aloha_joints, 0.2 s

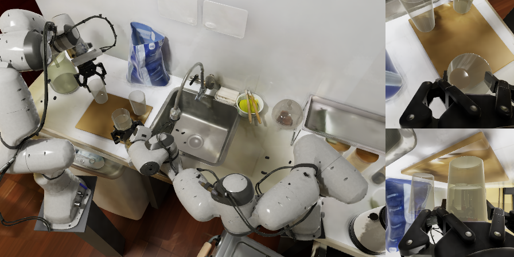R joints -52 -85 112 -99 -3 181 90, 292 279 92, 79 49 -37, -53 85 0, 74. L joints 6 24 -3 -113 -18 109 -28, 487 435 100, -42 -33 -84, -64 76 2, 75. Camera -428 -56 1222, 53 2 -85, 4 -100 0
[0.113, 0.416, -0.052, -1.978, -0.306, 1.897, -0.494, 0.84, -0.905, -1.484, 1.947, -1.726, -0.051, 3.161, 1.563, 0.83]

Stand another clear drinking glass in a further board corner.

[0.113, 0.412, -0.056, -1.992, -0.316, 1.909, -0.493, 0.40, -0.905, -1.483, 1.947, -1.726, -0.052, 3.161, 1.563, 0.37]
